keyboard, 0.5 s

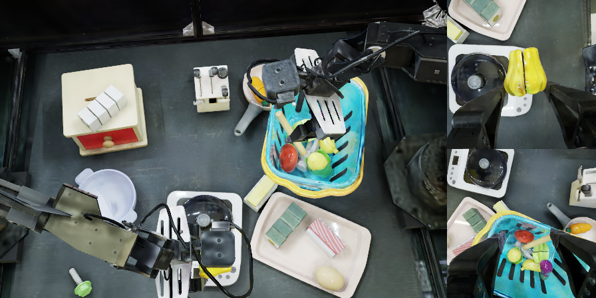R 99 669 341, -48 88 -8, -22 -3 97, 58. L -47 760 118, 44 90 3, 6 1 -100, 47. Camera 890, -1 92 40, 100 1 0

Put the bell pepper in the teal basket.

R> a32 r15 s31 k2 e3 j12 L> d1 r37 w64 q1 l12 x26
